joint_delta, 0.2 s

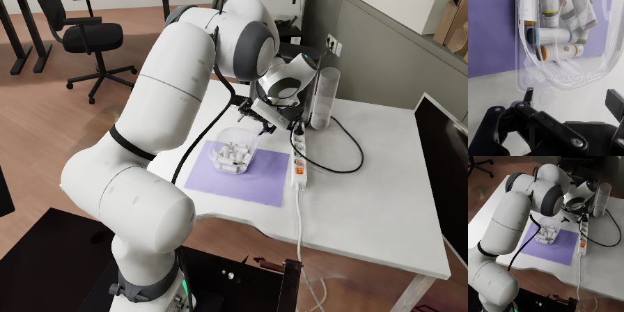R joints -15 46 4 -92 36 125 -38, 659 -29 78, 0 53 -85, -1 85 53, 88. Camera -290 -283 825, 71 23 -67, 31 -95 0

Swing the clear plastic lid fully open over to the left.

R503453500463500489512500
